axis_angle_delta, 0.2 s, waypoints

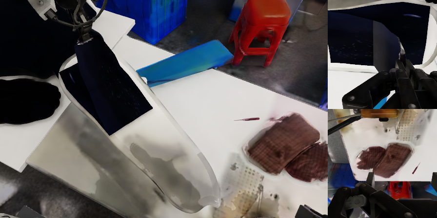R 345 -364 392, 47 1 -88, 0 100 1, 89. L 556 367 398, -2 -1 -100, 45 89 -2, 9. Camera 143 -103 932, 46 23 -86, 44 -90 0

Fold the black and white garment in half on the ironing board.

left position: 2.6 4.9 -6.5; rotation: 0.53 -0.83 -0.18 1.3; gripper: 0.0
